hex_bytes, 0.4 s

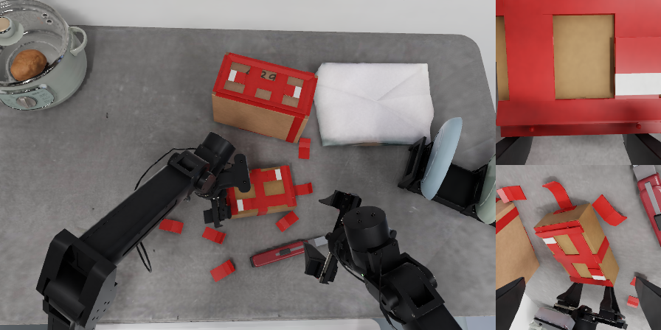R 170 721 123, -32 81 49, -30 40 -86, 87. L -19 851 210, 25 97 3, 15 -1 -99, 68. Camera 880, 5 95 32, 100 -5 0

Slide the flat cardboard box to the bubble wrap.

8707E97AB8107FD818002A5283B8A382F7F2762357
